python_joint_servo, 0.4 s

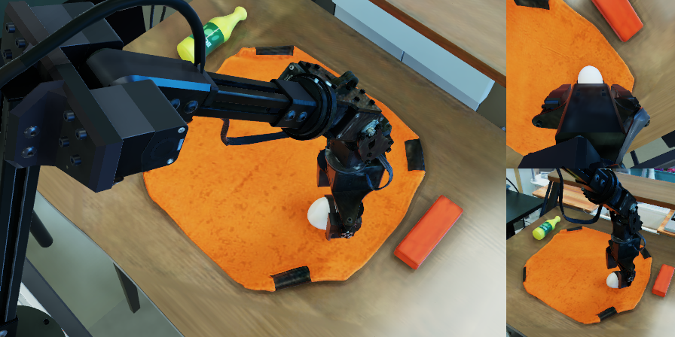R joints -11 22 18 2 47 26, 326 -69 42, 0 -1 -100, -64 -77 1, 56. Camera 52 -218 629, 36 35 -86, 70 -72 0
arm.servo_j([-0.195, 0.384, 0.309, 0.040, 0.816, 0.461])
arm.gripper.move(0.056)

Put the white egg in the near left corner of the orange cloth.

arm.servo_j([-0.196, 0.417, 0.316, 0.041, 0.775, 0.443])
